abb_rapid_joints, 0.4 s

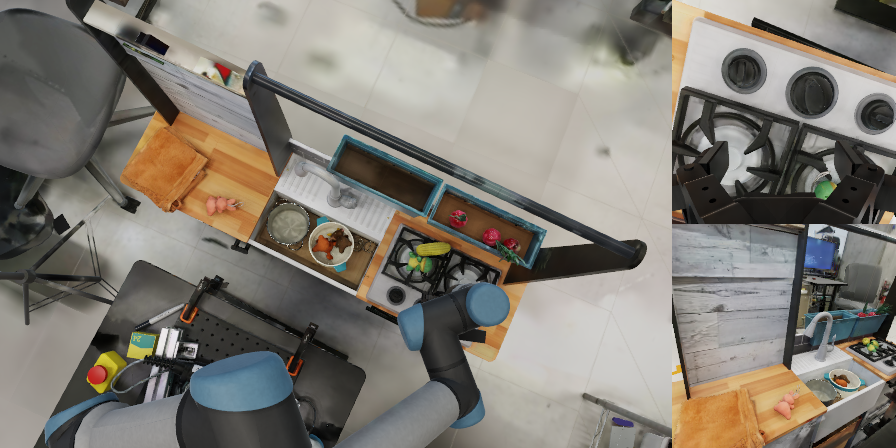R joints -223 -35 77 -131 -90 117, 632 -407 222, 0 0 -100, -34 94 1, 78. Camera 532 -157 1312, 13 7 -99, 47 -88 0
MoveAbsJ [-223.1,-35.4,76.7,-130.8,-89.9,116.9], vmax, fine, tool0;
g_MoveTo 78.2;

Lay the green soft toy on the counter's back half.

MoveAbsJ [-215.8,-35.6,74.8,-128.9,-90.0,128.1], vmax, fine, tool0;
g_MoveTo 78.3;
